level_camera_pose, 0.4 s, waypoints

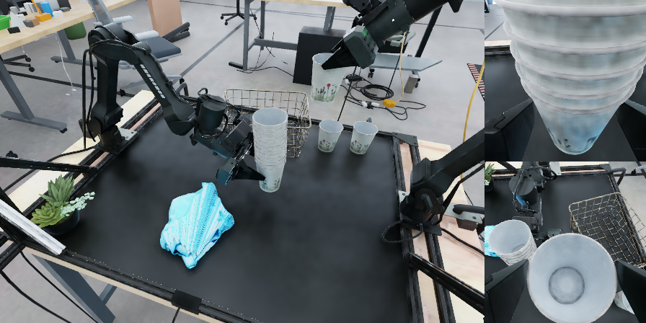R 182 217 555, -64 70 31, 43 0 90, 74. L 58 471 500, 86 30 -41, -43 0 -90, 65. Camera 593, 0 67 74, 100 0 0
R545554389436570531543500590074 L515618375586530459457500410065

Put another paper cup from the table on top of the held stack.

R545553388435570531542500591072 L515618375586530459457500409061
